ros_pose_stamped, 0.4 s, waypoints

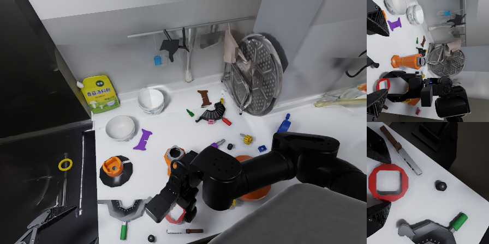R 282 72 32, -17 21 -96, 82 58 -2, 71. L 281 280 224, 48 -84 -27, -87 -49 -1, 92. Camera 143 81 766, 54 -15 -83, -26 -97 0
right_pose: {position: {x: 0.2821, y: 0.0717, z: 0.0321}, orientation: {x: -0.456, y: -0.880, z: -0.056, w: 0.126}}
right_gripper: {position: 0.0712}
left_pose: {position: {x: 0.2810, y: 0.2801, z: 0.2237}, orientation: {x: 0.685, y: -0.405, z: 0.525, w: 0.301}}
left_gripper: {position: 0.0924}

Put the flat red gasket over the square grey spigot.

right_pose: {position: {x: 0.2852, y: 0.0743, z: 0.0540}, orientation: {x: -0.453, y: -0.881, z: -0.063, w: 0.122}}
right_gripper: {position: 0.0297}
